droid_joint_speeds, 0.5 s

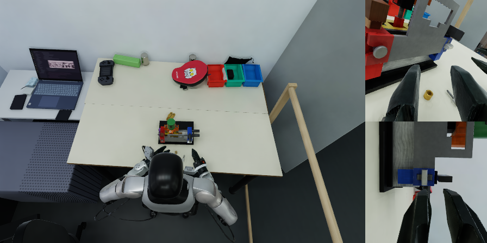R joints 29 -39 27 -28 -71 5 -17, 228 -107 89, 90 44 -2, 0 3 100, 16. L joints 5 50 -48 -17 -51 -22 -12, 236 38 82, 68 -73 1, -67 -63 39, 29. Camera -155 -40 1126, 48 0 -88, 3 -100 2

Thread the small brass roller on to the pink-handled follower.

[0.02, -0.01, 0.00, -0.03, 0.00, 0.00, 0.00, 0.82, -0.17, 0.23, 0.06, 0.18, 0.22, -0.14, -0.45, 0.00]
